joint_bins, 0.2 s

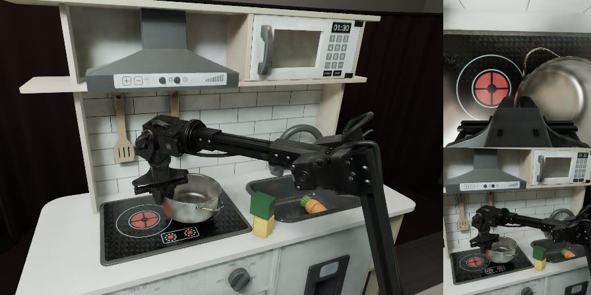R joints 32 21 -18 -14 75 37, 370 189 60, 30 -9 -95, -5 -100 8, 6. Camera -102 289 356, 84 -39 -38, -41 -91 3

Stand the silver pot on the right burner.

128 128 128 128 128 128 0
